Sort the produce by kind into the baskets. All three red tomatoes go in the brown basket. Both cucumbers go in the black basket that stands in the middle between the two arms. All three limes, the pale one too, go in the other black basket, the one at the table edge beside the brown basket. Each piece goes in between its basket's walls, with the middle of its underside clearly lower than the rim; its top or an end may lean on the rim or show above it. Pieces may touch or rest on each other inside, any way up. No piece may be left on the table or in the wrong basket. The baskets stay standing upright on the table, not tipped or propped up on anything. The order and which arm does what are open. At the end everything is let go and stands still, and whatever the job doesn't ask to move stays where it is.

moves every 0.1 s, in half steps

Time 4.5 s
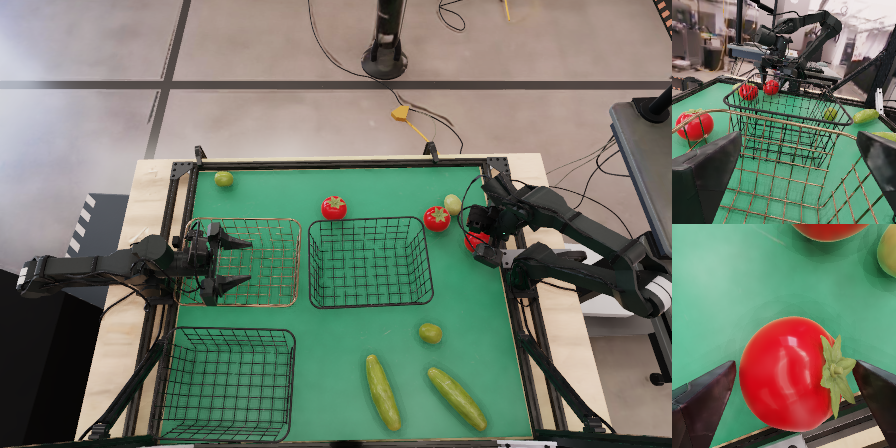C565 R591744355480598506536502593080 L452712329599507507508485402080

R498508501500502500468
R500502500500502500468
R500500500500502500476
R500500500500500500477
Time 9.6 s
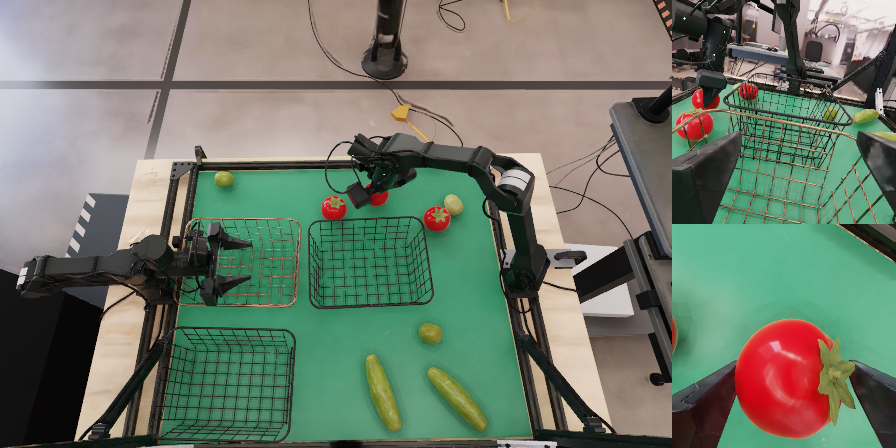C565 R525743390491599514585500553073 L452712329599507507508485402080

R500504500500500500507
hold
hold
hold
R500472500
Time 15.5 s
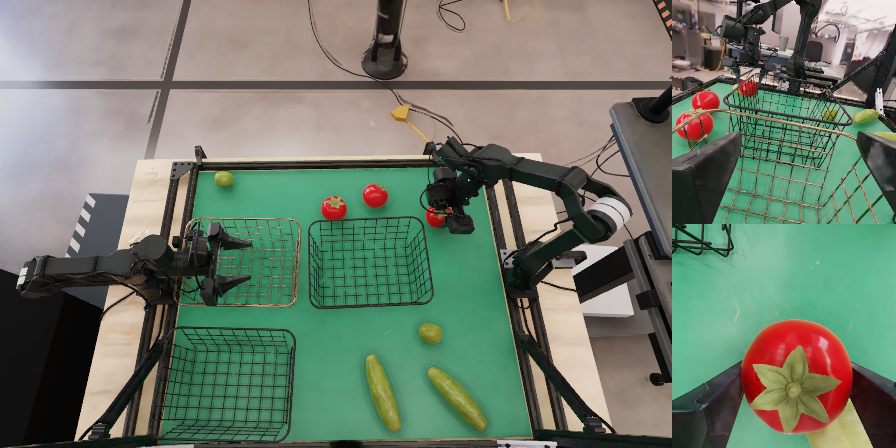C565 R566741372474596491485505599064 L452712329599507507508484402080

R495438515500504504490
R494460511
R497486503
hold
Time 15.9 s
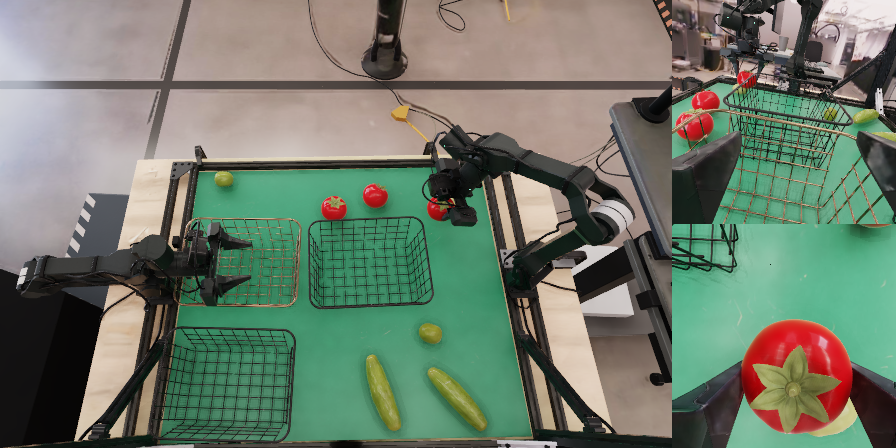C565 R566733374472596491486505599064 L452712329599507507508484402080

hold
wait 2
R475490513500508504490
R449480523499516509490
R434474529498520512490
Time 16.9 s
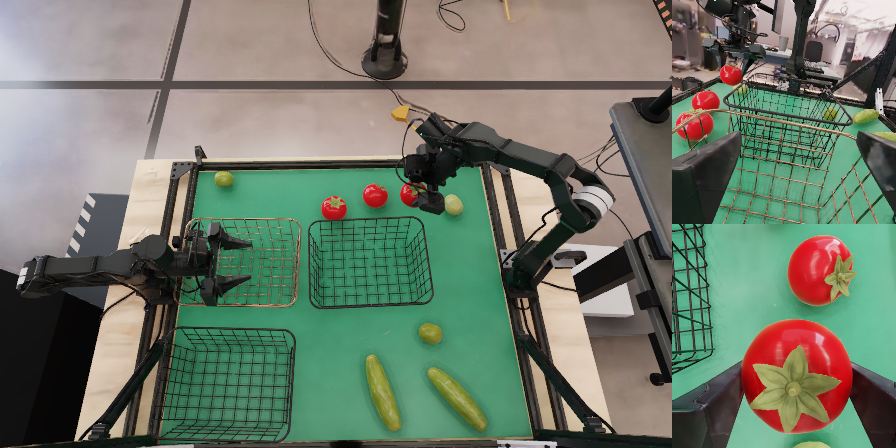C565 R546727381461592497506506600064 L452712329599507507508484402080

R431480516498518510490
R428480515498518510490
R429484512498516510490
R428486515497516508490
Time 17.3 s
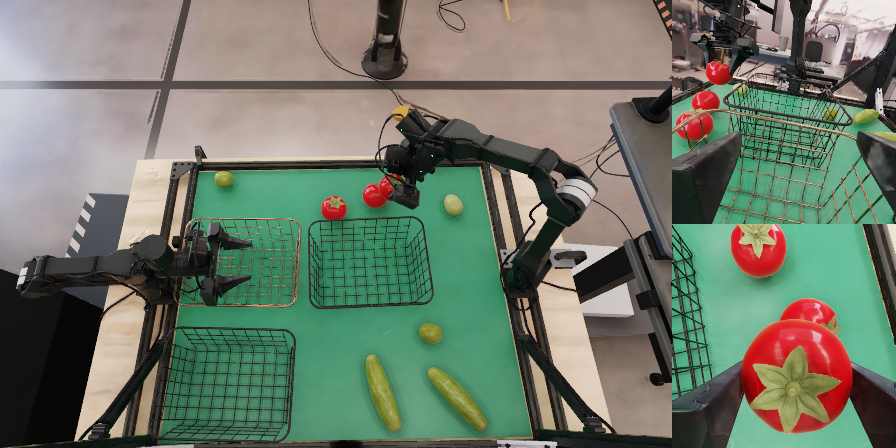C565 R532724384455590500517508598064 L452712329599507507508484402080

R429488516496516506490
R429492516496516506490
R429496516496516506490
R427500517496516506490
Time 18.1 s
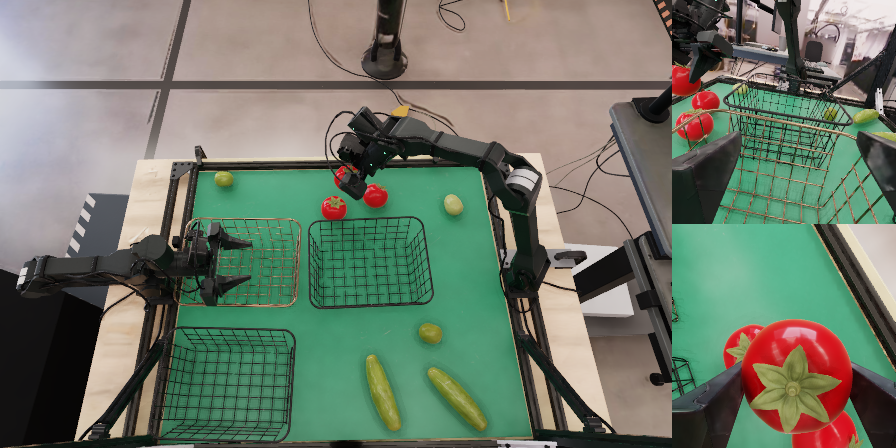C565 R503725391450586506538515591064 L452712329599507507508484402080

R430510518496518506490
R429512516496516506490
R429512516496516506490
R430516514498518505490
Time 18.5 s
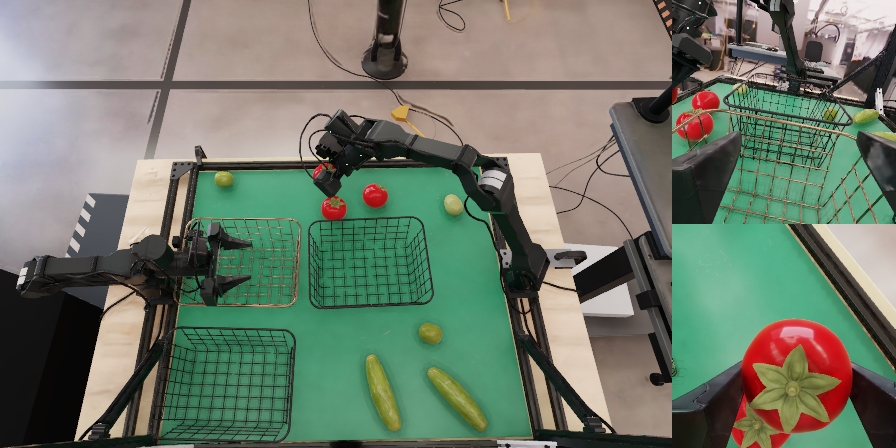C565 R489728394448584510547519586064 L452712329599507507508484402080

R429520512498518505490
R438528508498516505490
R452532505497512503490
R468528502496510502490
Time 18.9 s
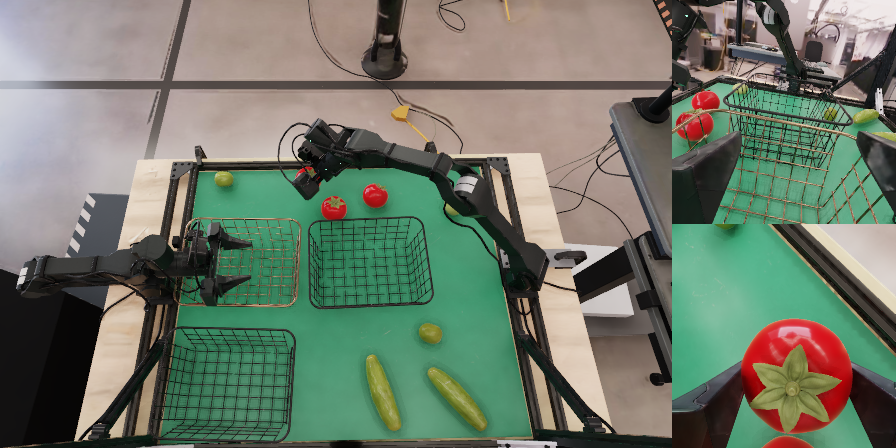C565 R477734395447583514555521581064 L452712329599507507508484402080

R480526499
R490528498
R494528496499500498490
R496522495
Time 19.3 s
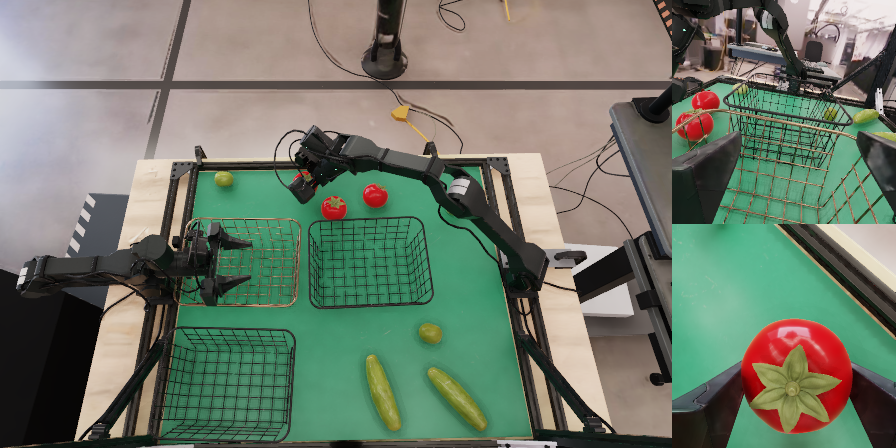C565 R476739395447584515557522579064 L452712329599507507508484402080

R494514496
R497512499
R499512498
R500512500
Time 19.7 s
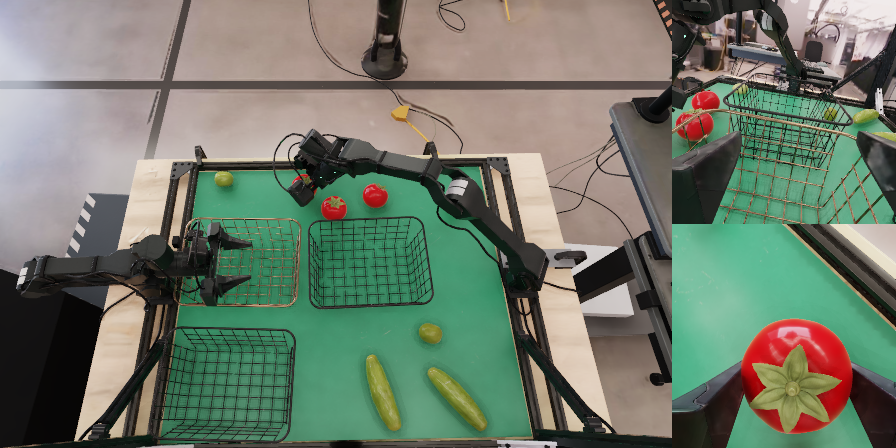C565 R475742394447584515557522579064 L452712329599507507508484402080

R499510498
R499508498
R499508498499502498517
R499506498499500498517
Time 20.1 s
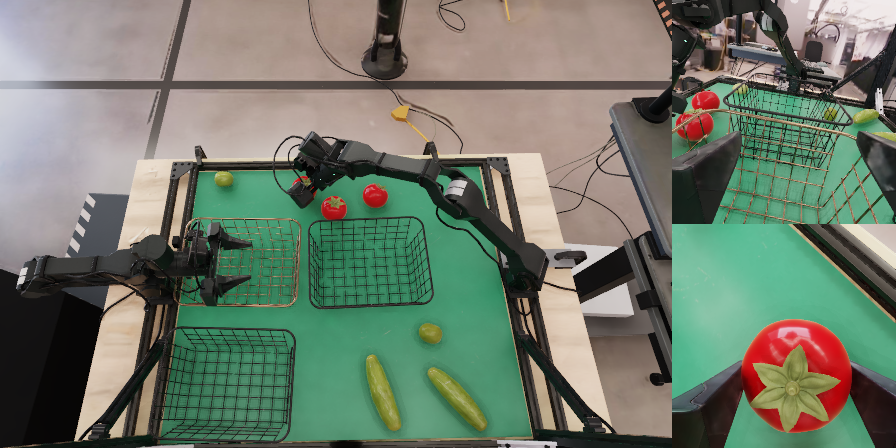C565 R475743394448584515557522579072 L452712329599507507508484402080

R500502500500500500513
hold
hold
hold
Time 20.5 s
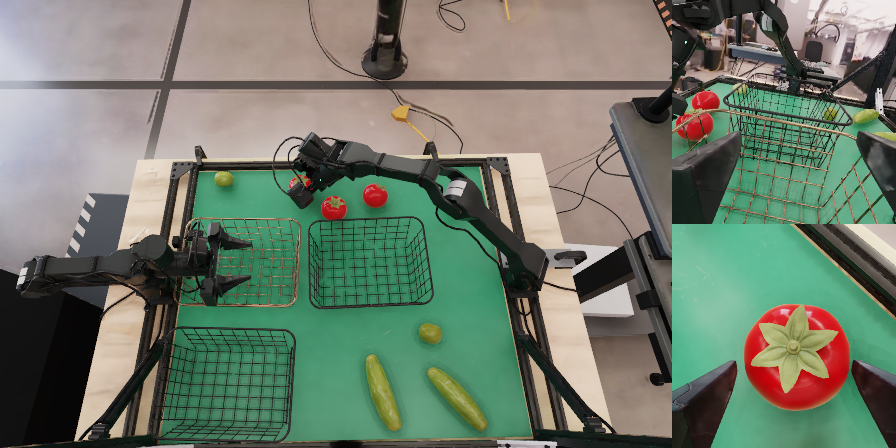C565 R475744394448584515557521579079 L452712329599507507508484402080

hold
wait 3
R504472505
R508444510
R530430509502504499500
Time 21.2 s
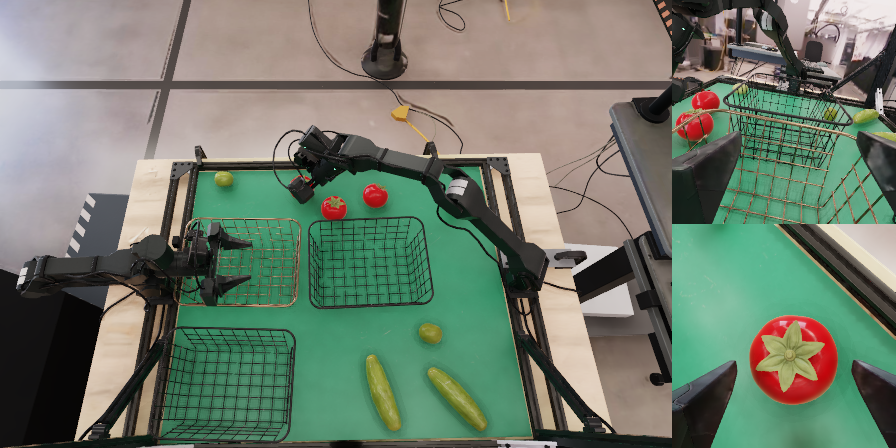C565 R476739395448584515557522579079 L452712329599507507508484402080

R546432507502506499500
R562462498500510494500
R569482495498512490500
R572494492498512490500
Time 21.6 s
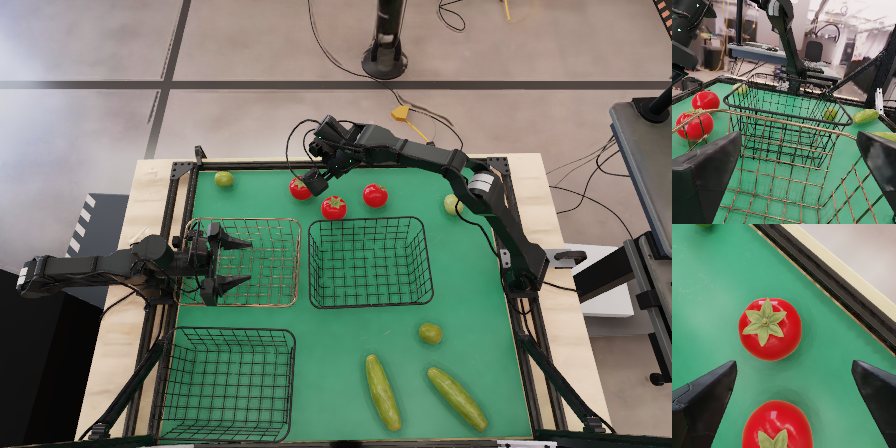C565 R488729395453586518564519575079 L452712329599507507508484402080

R572496492499512492500
R572496492500512494500
R572498492500512494500
R572500492500510494500
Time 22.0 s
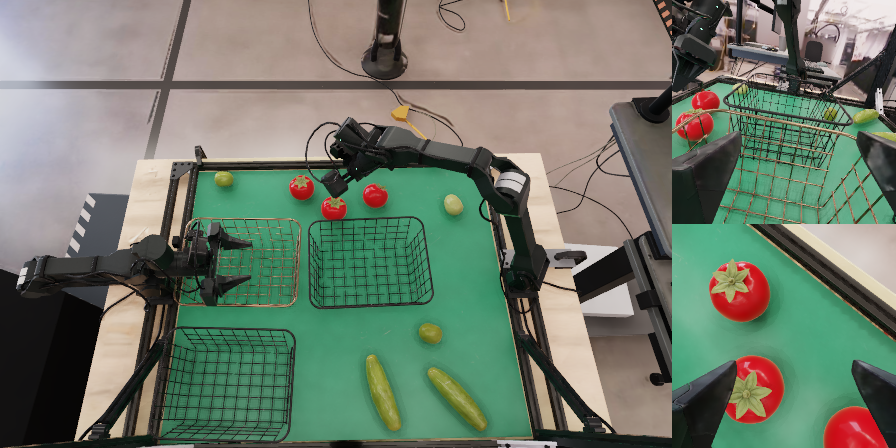C565 R503728393458588521570516570079 L452712329599507507508484402080

R572500492500510496500
R572502490500510496500
R572502490500510496500
R572504490498510496500
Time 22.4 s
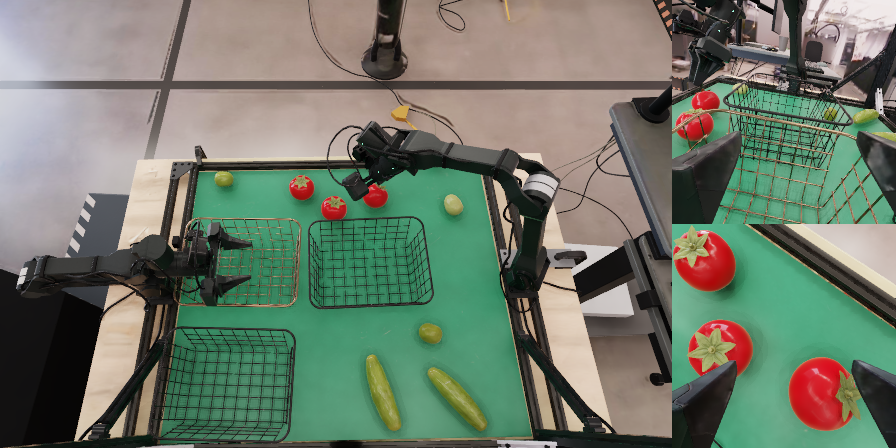C565 R517727391462590524575514565079 L452712329599507507508484402080

R572506490498510496500
R572506490500510496495
R572506490500510496495
R572508490498510494500
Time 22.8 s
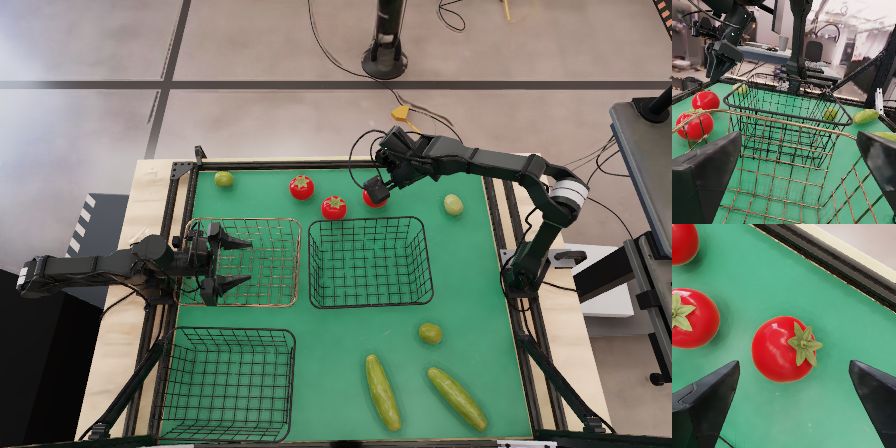C565 R531728388467591526579512560075 L452712329599507507508484402080

R570506491498510494500
R570506491498510494500
R572506490500508494500
R572508490498508494500
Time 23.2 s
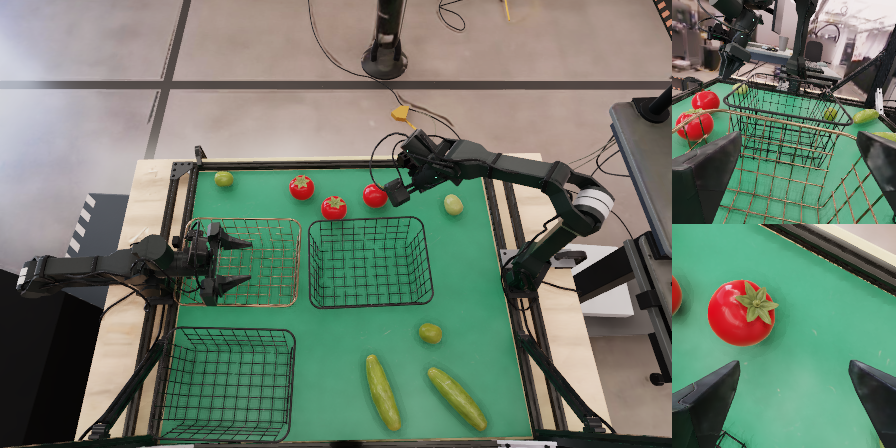C565 R545729386472592527583510554075 L452712329599507507508484402080

R572506492498510494500
R572506492497510493500
R571506488497508493500
R573510487499508492500
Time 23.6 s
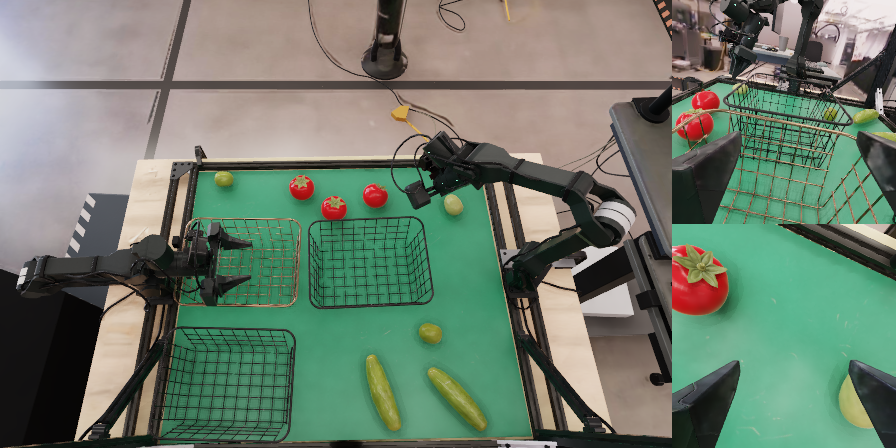C565 R560730384478594527587507549075 L452712329599507507508484402080

R570510486499508492500
R542506491500506494500
R536506492500504496500
R539506490500504496500
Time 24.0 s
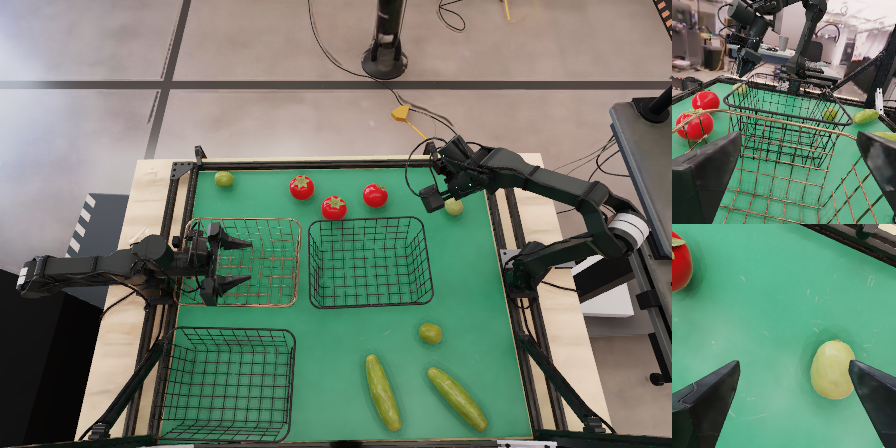C565 R569732382483595527589503545075 L452712329599507507508484402080

R544508491498506494500
R526504494
R522504495501504497500
R522504495
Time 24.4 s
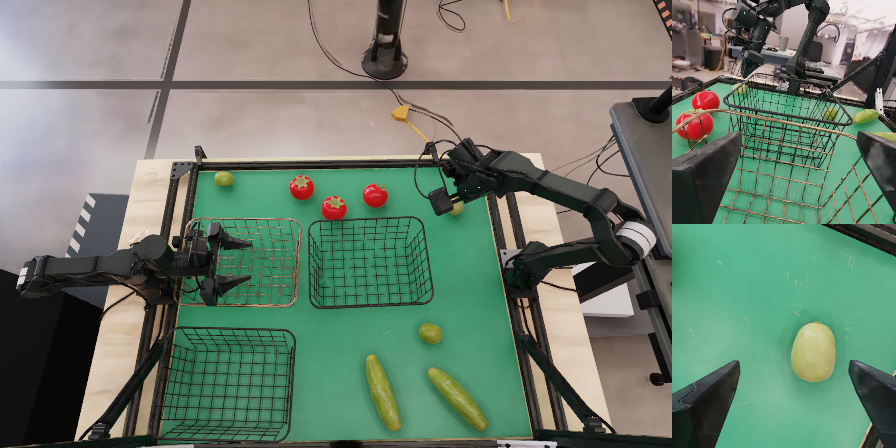C565 R574732381485595527590502543075 L452712329599507507508484402080

R522504495500502496500
R516502498
R514502496499502498500
R512502497
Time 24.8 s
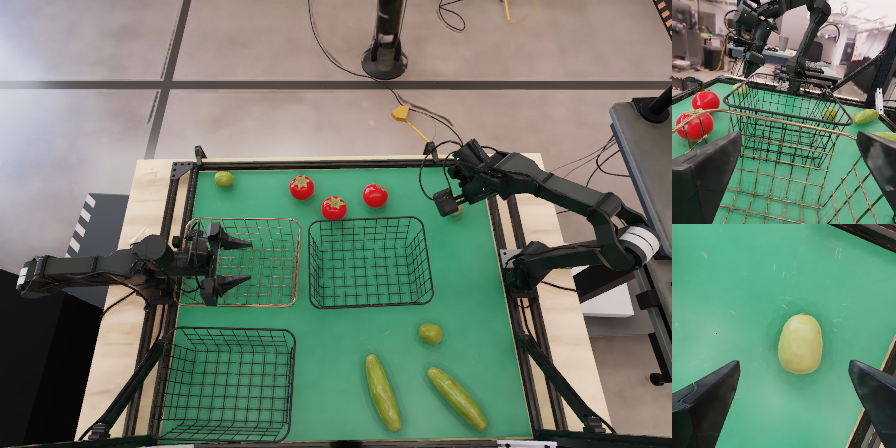C565 R578733380488595528591500542075 L452712329599507507508484402080

R512502497
R510502498499502498500
R509502496
R507502497
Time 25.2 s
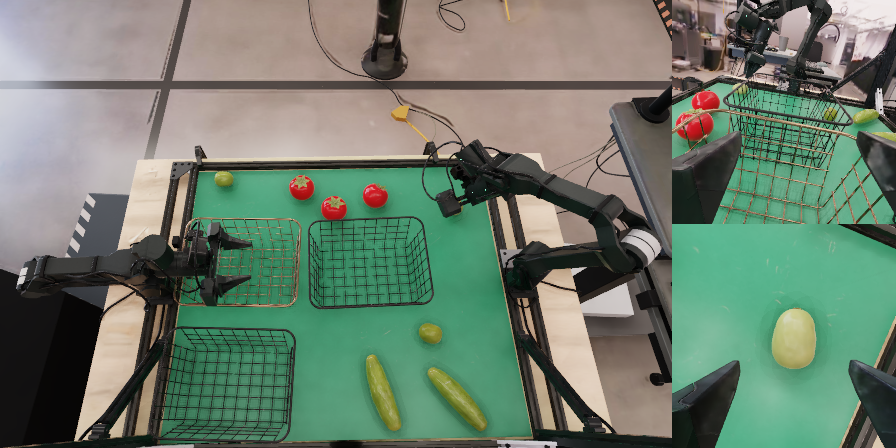C565 R580733380489595528591499541075 L452712329599507507508484402080

R506502498
hold
hold
hold
R498522510
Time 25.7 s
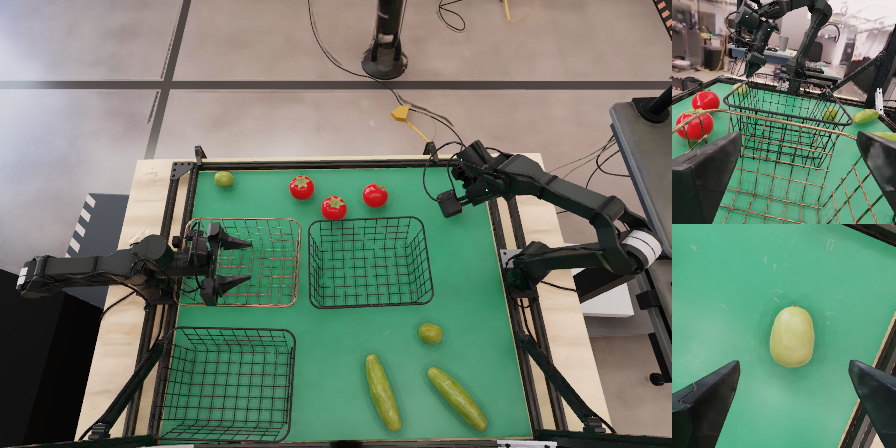C565 R581733380489595528591499541075 L452712329599507507508484402080

R496544517
R496550517
R495544515
R495534513
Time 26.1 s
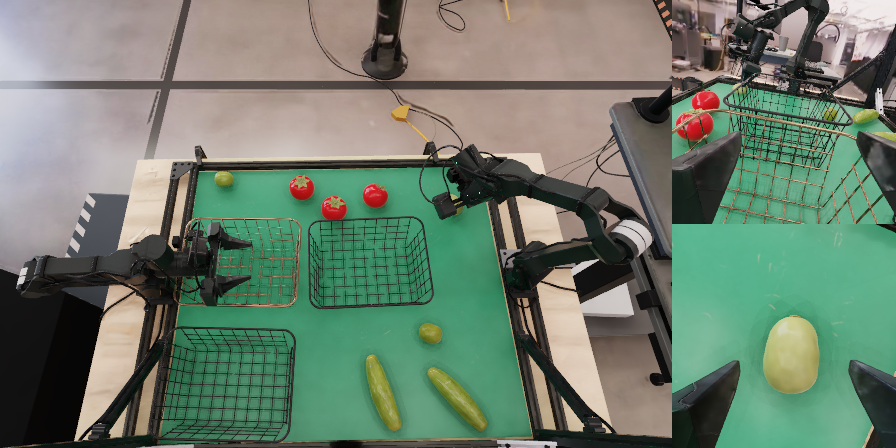C565 R580743383489595528591499541075 L452712329599507507508484402080

R495530509
R497522508
R498520505
R500514504
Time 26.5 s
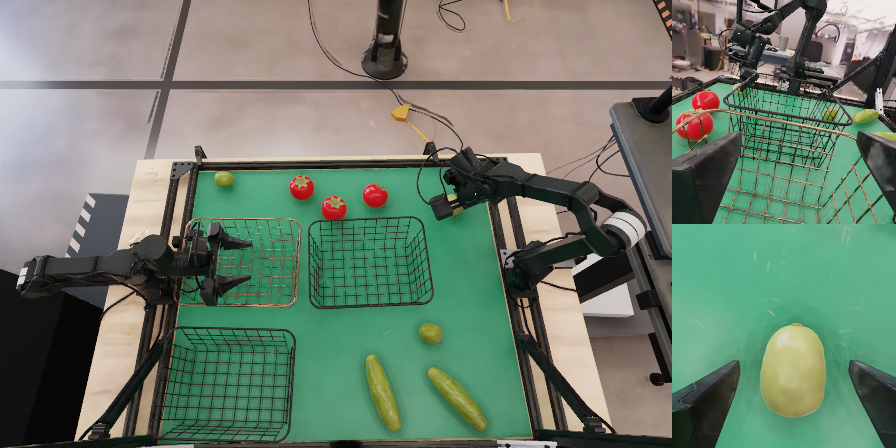C565 R579747384489595528591499540075 L452712329599507507508484402080

R499512503
R499506503501500497460
R500504500499500498460
R500500500500500500461
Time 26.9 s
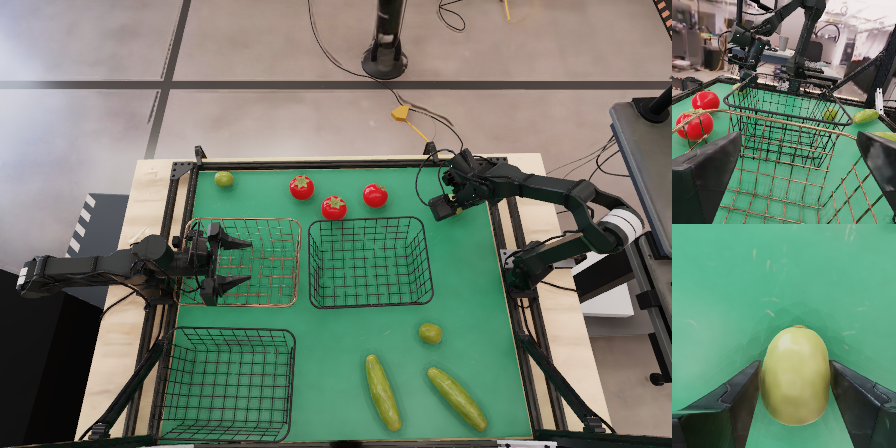C565 R579748385489595528591498541045 L452712329599507507508484402080

R500500500500500500478
R500500500500500500478
R500500500500500500478
R502484495
R504466490
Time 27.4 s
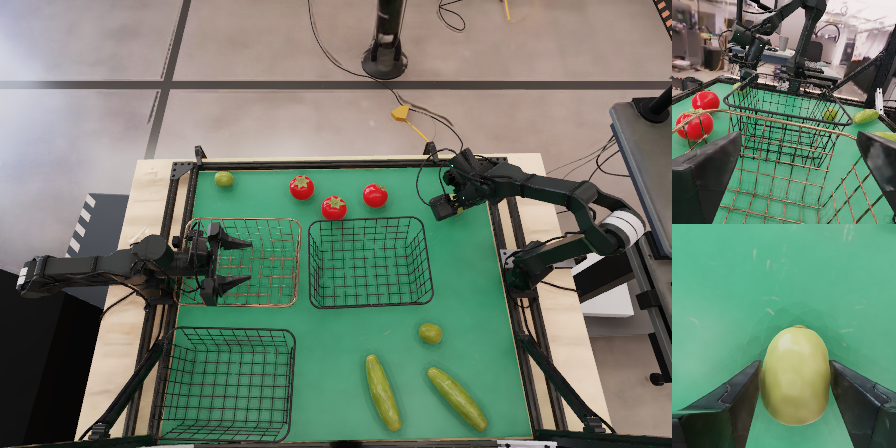C565 R579746384489596528591498541045 L452712329599507507508484402080

R502452480
R499448472
R498468484
R498490496
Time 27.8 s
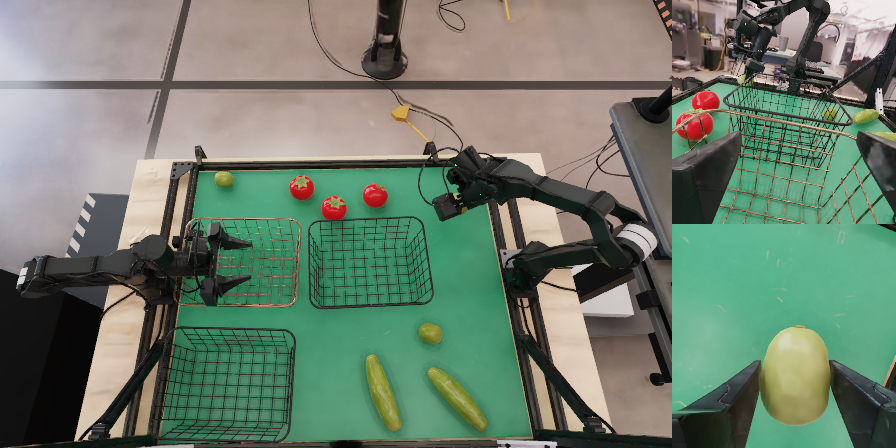C565 R579739380489595528591499541045 L452712329599507507508484402080

hold
hold
hold
R493484477501496502490
R485470454503492503490
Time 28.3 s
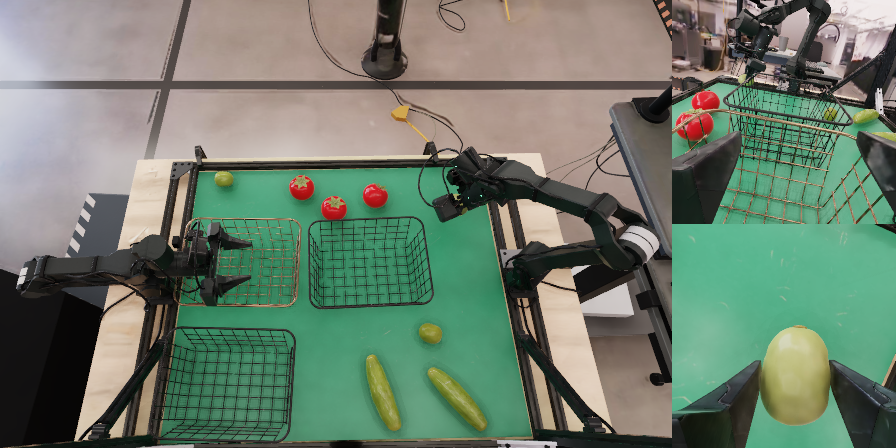C565 R579738379489595528591498542045 L452712329599507507508484402080

R480464441504490505490
R480464441502492506490
R478464442502492506490
R478464442502492504490
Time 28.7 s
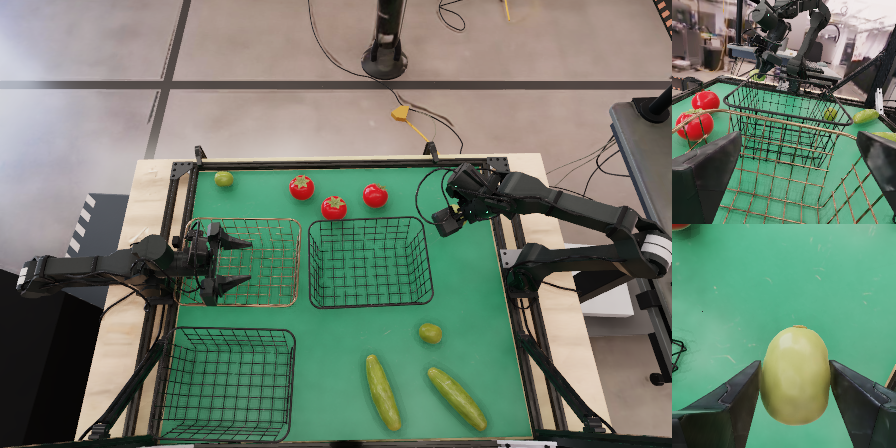C565 R574730366483594529588501548045 L452712329599507507508484402080

R479464444502492504490
R479464444502492504490
R476464443502492504490
R476462443502492504490
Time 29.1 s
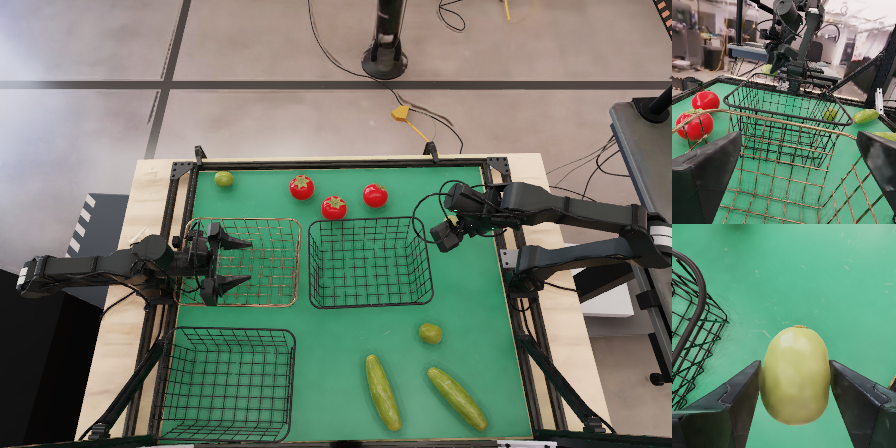C565 R569722354479593529584502554045 L452712329599507507508484402080

R474464443502490504490
R473466444502490504490
R470468443499490503490
R468468444499490503490
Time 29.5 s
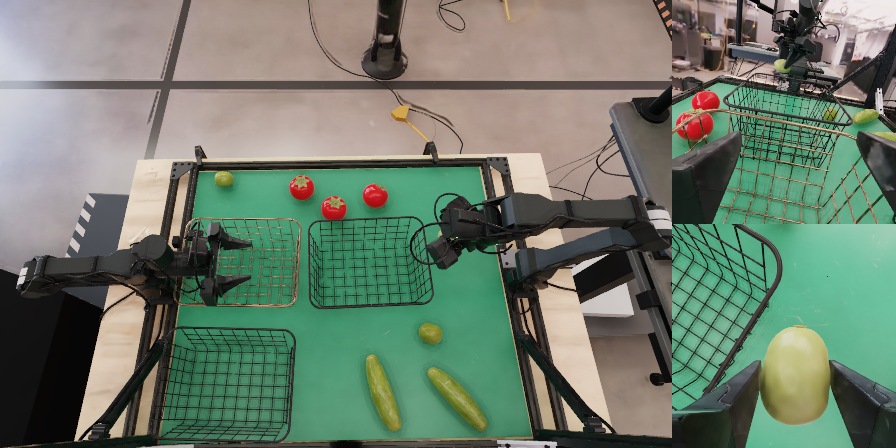C565 R564716344475593528581504559045 L452712329599507507508484402080

R464474445501490502490
R462478444501492502490
R457484444499492503490
R456486445499490503490
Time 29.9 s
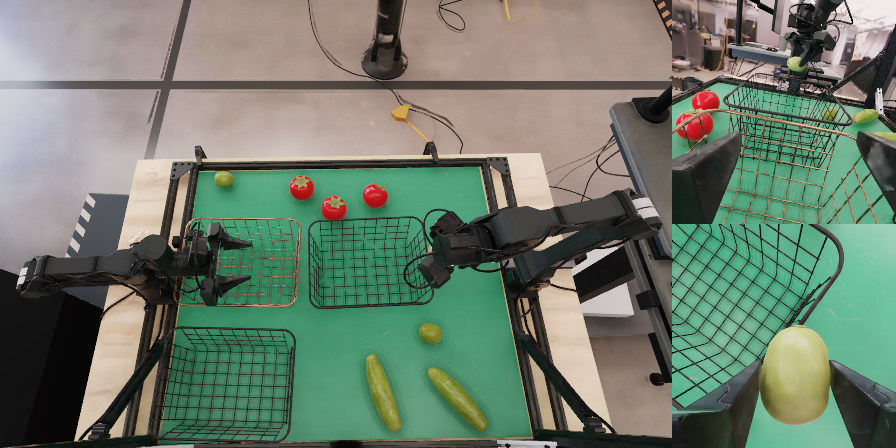C565 R555712332472592526576505565045 L452712329599507507508484402080

R454490447500490500490
R454492446500490500490
R454496446500492500490
R454498446500492500490
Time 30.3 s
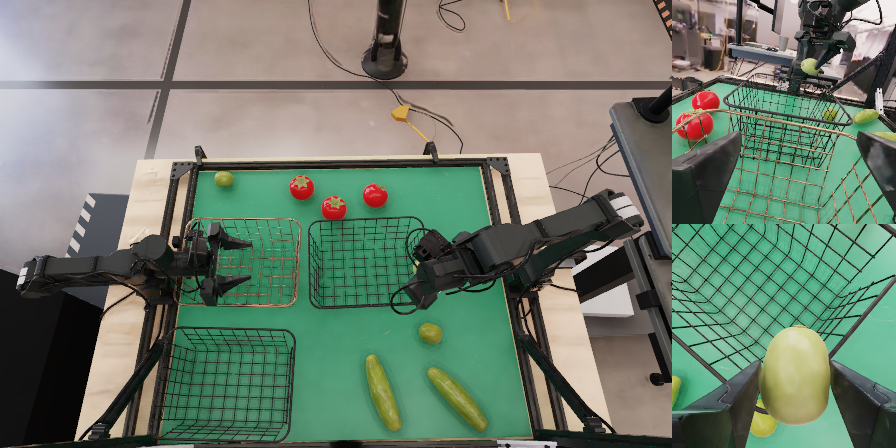C565 R546711321471592524572504570045 L452712329599507507508484402080

R452496446498492501490
R452498446498492501490
R454500446500492500490
R453502444500492500490
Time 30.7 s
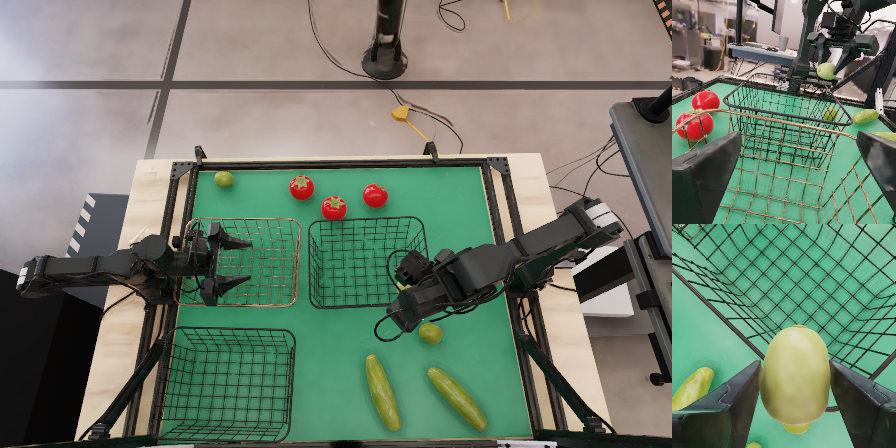C565 R536711310469593522567505574045 L452712329599507507508484402080

R454504446500492500490
R454506446500492500490
R453512448501492497490
R453516448501492497490
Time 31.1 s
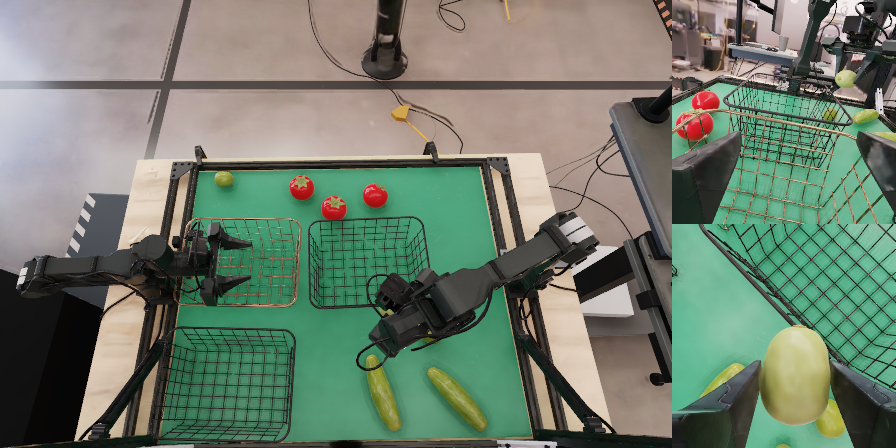C565 R527713300469593521563504577045 L452712329599507507508484402080

R452522453502492499490
R452524453502492499490
R452528453502492499490
R453530455502494499490
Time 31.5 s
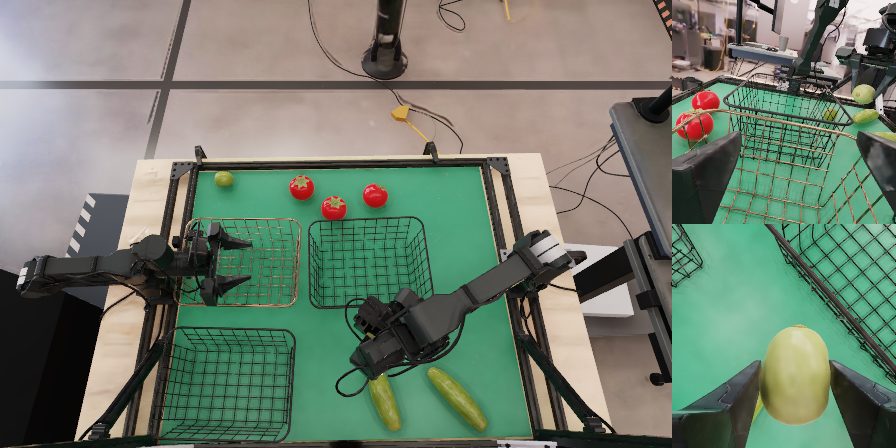C565 R519717291469593521560502580045 L452712329599507507508484402080

R453532459501492497490
R453534459499492498490
R453536461500492500490
R453538459500490500490
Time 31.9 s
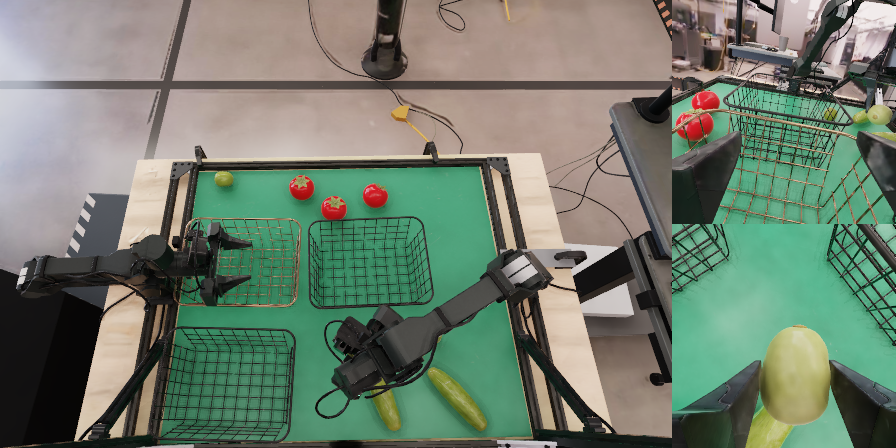C565 R508726282469593519555501584045 L452712329599507507508484402080

R453538461499488498490
R455542465497488499490
R462546470499492498490
R470544475499494498490
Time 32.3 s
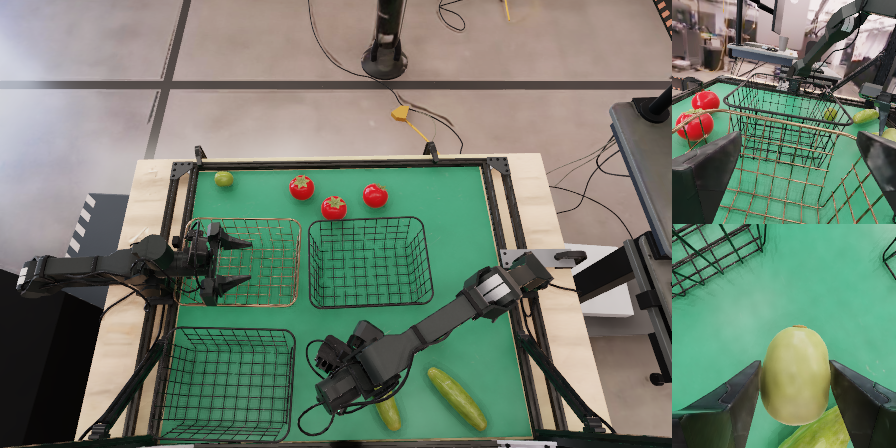C565 R500735276469594516549501587045 L452712329599507507508484402080

R479536485499496498490
R488530492
R496528495501498497490
R499526498
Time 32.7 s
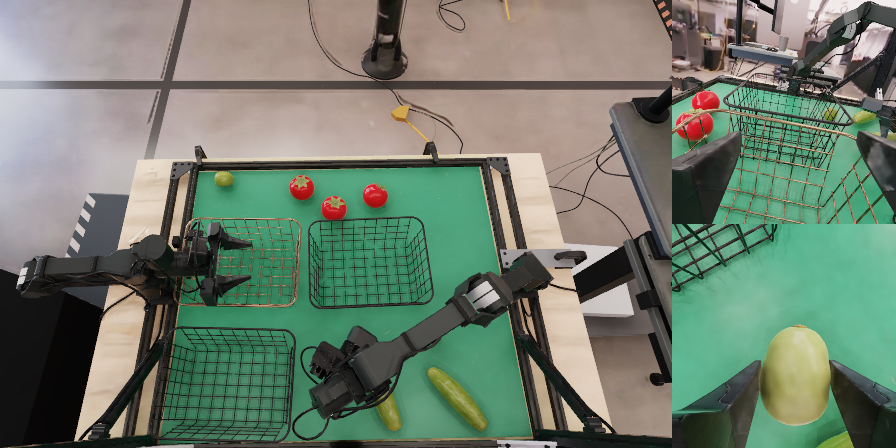C565 R498741274470594516547500588045 L452712329599507507508484402080

R499522498
R499516498
R499514498
R499512498
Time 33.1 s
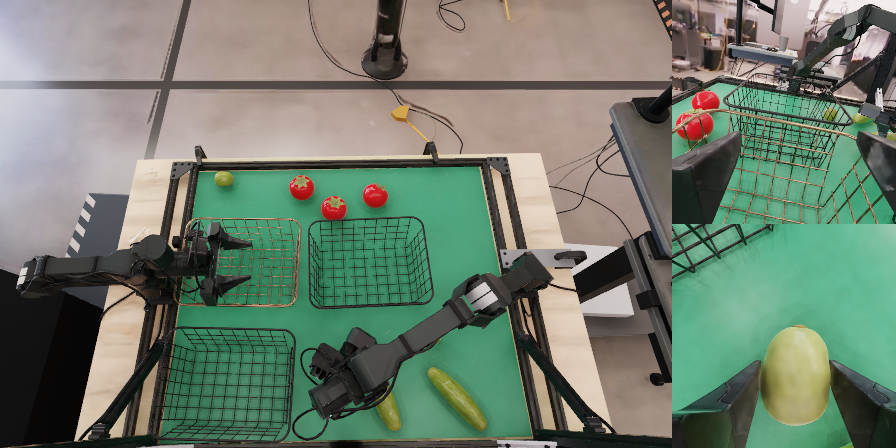C565 R498744274470594516547500588045 L452712329599507507508484402080

R499510498
R500510500
R502508499
R502506499500500500516
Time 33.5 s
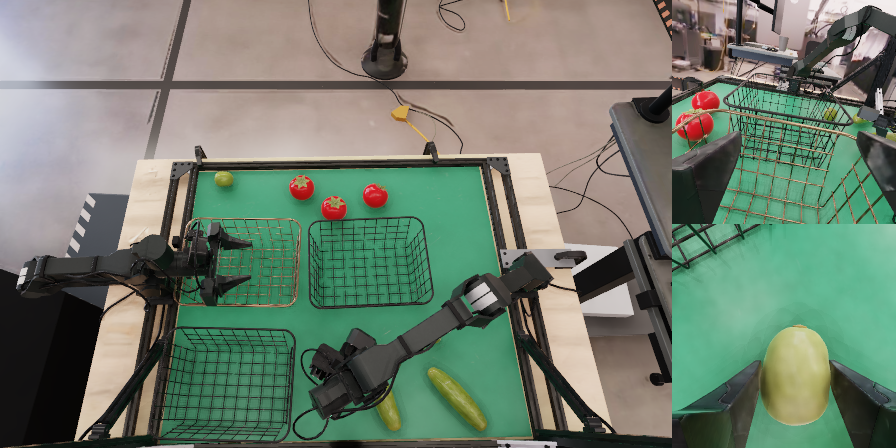C565 R498746274470594516547500588046 L452712329599507507508484402080

R500504500500500500516
R500504500500500500513
hold
hold
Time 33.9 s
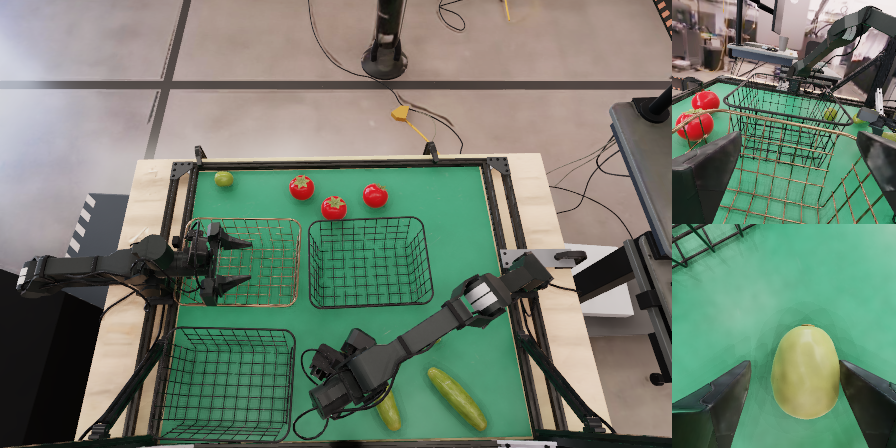C565 R498747274470594516547500588059 L452712329599507507508484402080

hold
hold
R500470500
R503442501
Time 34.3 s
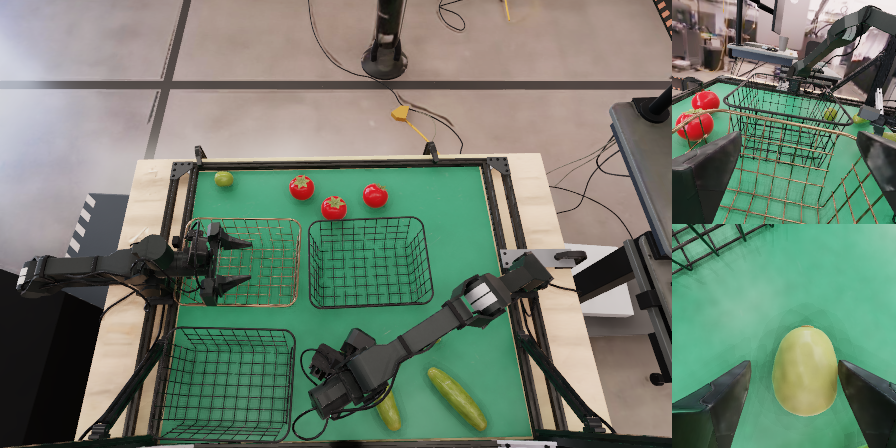C565 R498743274470594516547500588059 L452712329599507507508484402080

R517422495493510503506
R535424490489520505506
R550452479486530502511
R558480478487536495508
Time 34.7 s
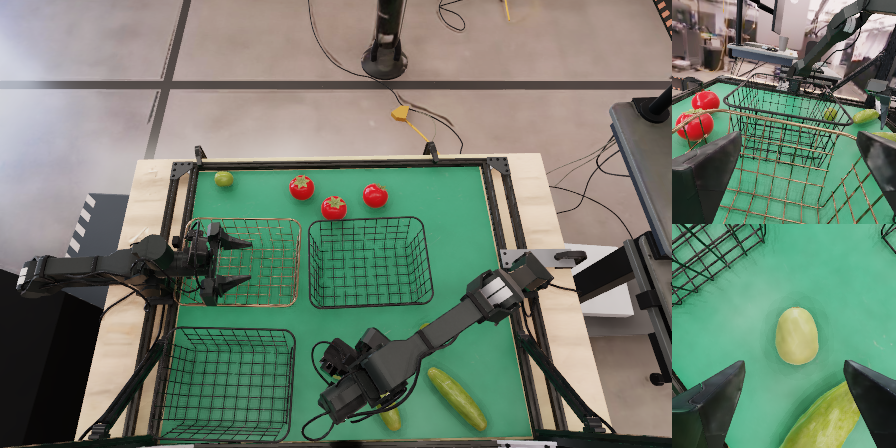C565 R505731272471595514560507580069 L452712329599507507508484402080

R561502481486538488507
R560508482486538486500
R553508482486536486500
R544506486488534486500
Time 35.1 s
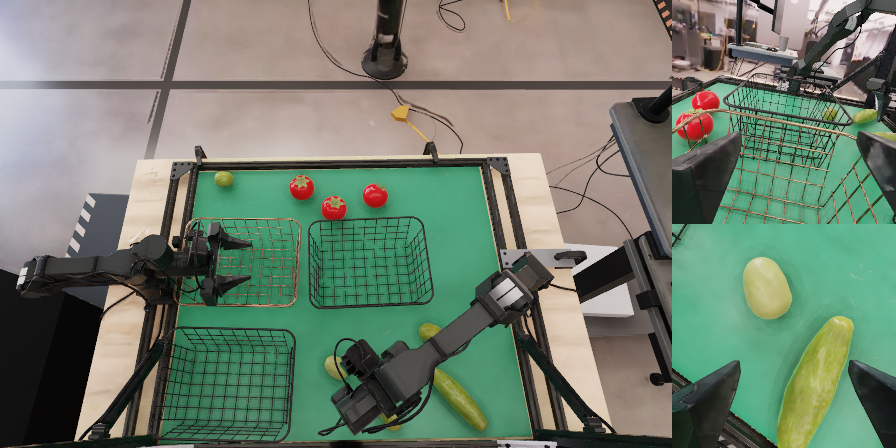C565 R516732268482598512579507561074 L452712329599507507508484402080

R527504491492522490500
R523504493492518490500
R522504491492520490500
R522502491492520490500
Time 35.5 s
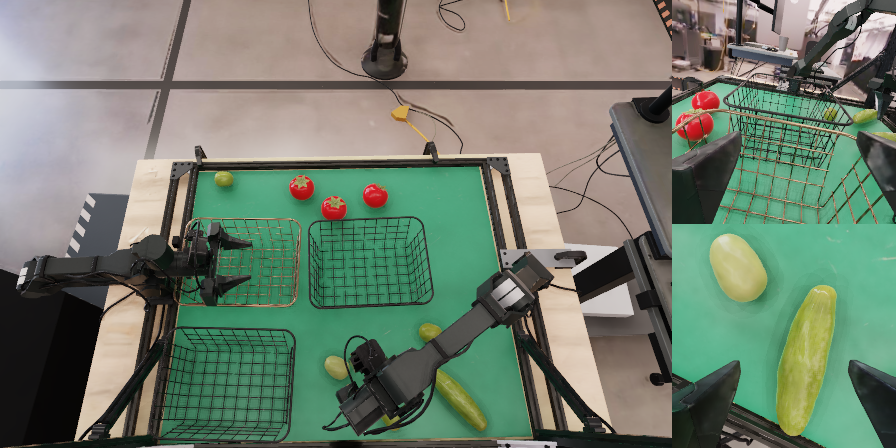C565 R520732266489599508586506550074 L452712329599507507508484402080

R513500495495514493500
R511502495495510493500
R510500494495512493500
R510502494495512493500
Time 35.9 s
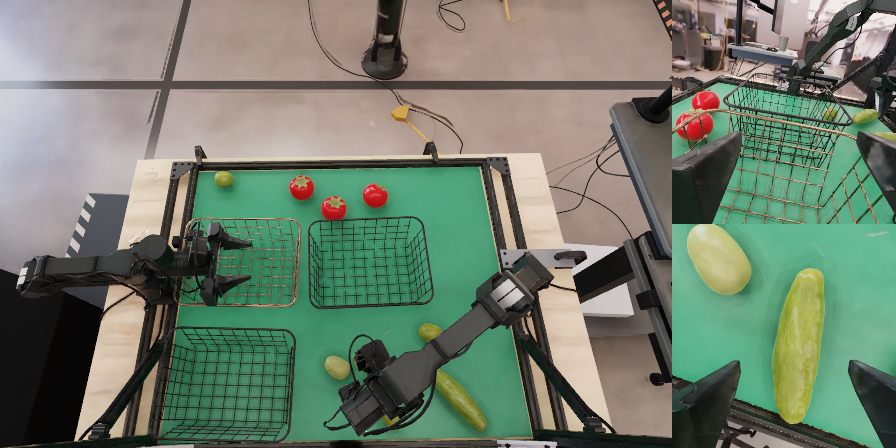C565 R523732265495600505591503541074 L452712329599507507508484402080

R511500495496510495500
R511500495496510495500
R508500494497510493500
R507500495498508494500
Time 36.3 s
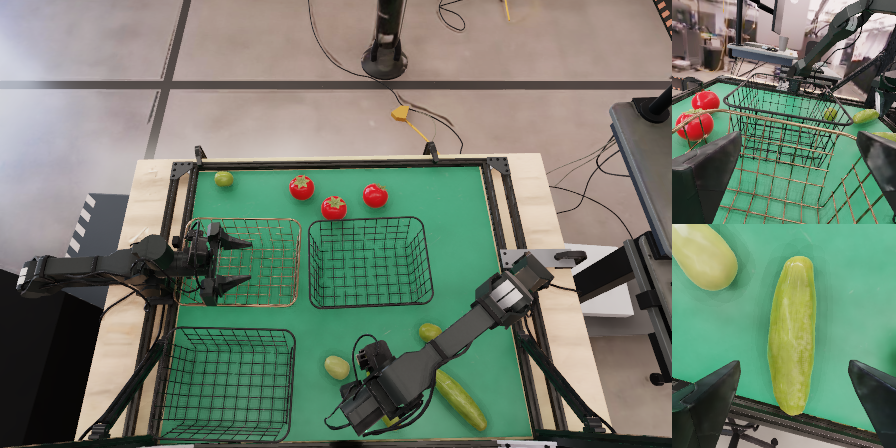C565 R524732264499600503594500534074 L452712329599507507508484402080

R504500498
hold
hold
hold
R498522496
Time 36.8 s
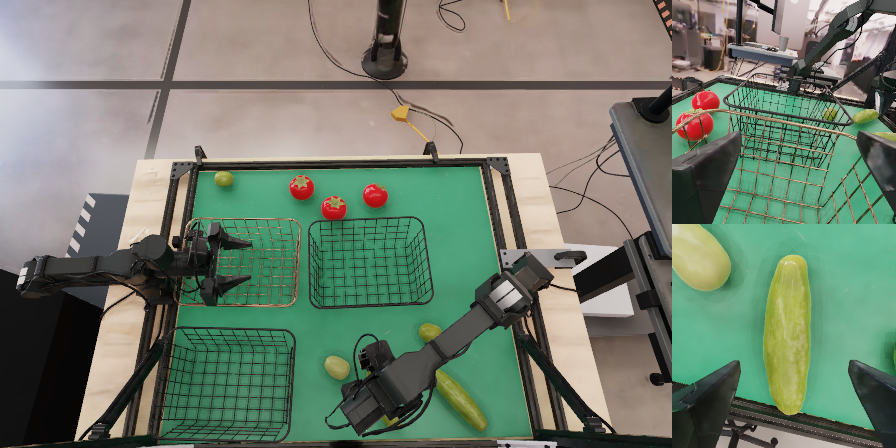C565 R525733264500600503594499534074 L452712329599507507508484402080

R497544493
R498550494
R498544496
R499534498
